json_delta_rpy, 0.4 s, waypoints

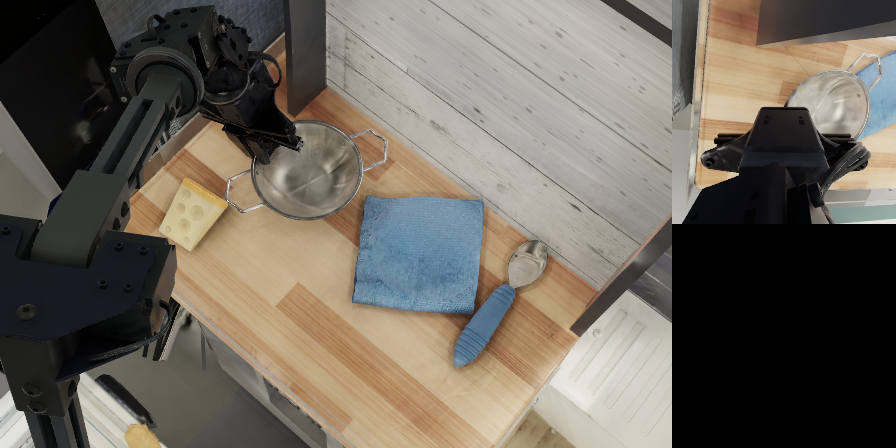R 318 160 63, 8 -23 -97, 22 -94 24, 5. Camera 96 -122 764, 28 25 -93, 66 -75 0

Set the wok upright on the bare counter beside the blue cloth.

{"arm": {"position": {"x": -4.0, "y": 8.0, "z": -26.6}, "rotation": {"roll": -1.0, "pitch": 1.3, "yaw": 3.2}, "grip": 0.00}}
